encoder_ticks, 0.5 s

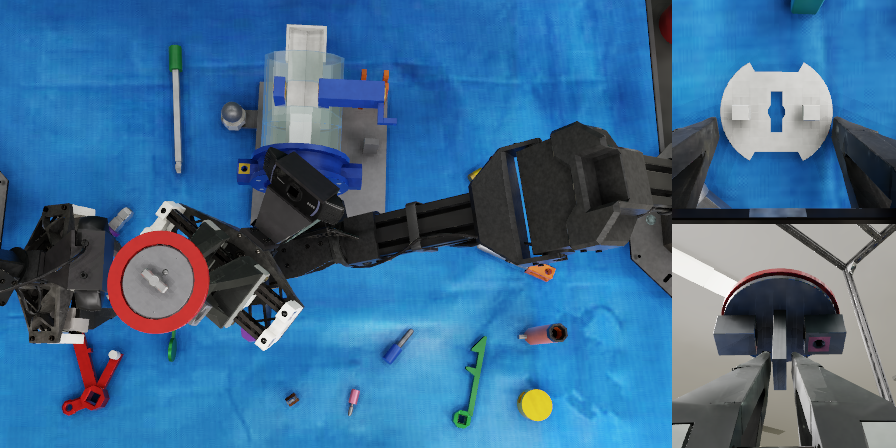R joints 7 57 -21 168 108 -141, -108 105 305, -22 25 94, 63 77 -5, 7. L joints -29 -7 72 99 14 -125, -74 240 17, 0 -49 -87, -100 0 0, 56. Camera -168 -2 809, 21 -2 -98, 1 -100 2
2124,2693,1804,3962,3281,448,7,1715,1974,2869,3169,2206,628,56

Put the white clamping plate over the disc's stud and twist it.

2124,2693,1804,3962,3281,448,0,1719,1976,2864,3173,2205,626,14
